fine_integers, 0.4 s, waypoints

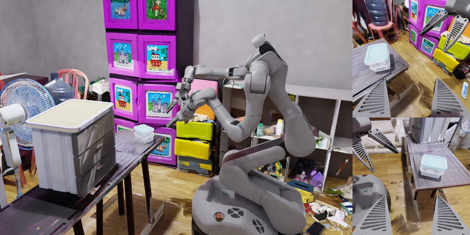R 532 -262 138, 18 64 -74, 97 -26 0, 119. L 476 -81 133, 49 -51 -71, -72 -70 0, 119. Base. Camera 7 1727 862, 24 -91 -34, -97 -25 0
53220,-26213,13821,-20541,-15745,-7923,11917,47645,-8109,13306,24427,-10340,10122,11892,0,0,0

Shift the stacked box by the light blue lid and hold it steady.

53205,-26223,13801,-20550,-15725,-7903,11917,47629,-8137,13303,24422,-10342,10104,11892,1485,-1266,249
